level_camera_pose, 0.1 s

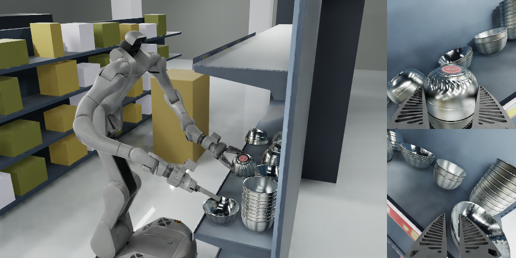R 103 838 1386, 87 49 -7, 16 -42 -89, 29. L 255 839 1765, 80 33 -51, -60 34 -72, 118. Base. Camera 898, 0 34 94, 100 0 0
R526710597587549493516458411029 L564710691580533449440534428118 B500500500

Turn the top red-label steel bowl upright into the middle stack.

R525707597587549493516458411030 L564710691580533449440534428096
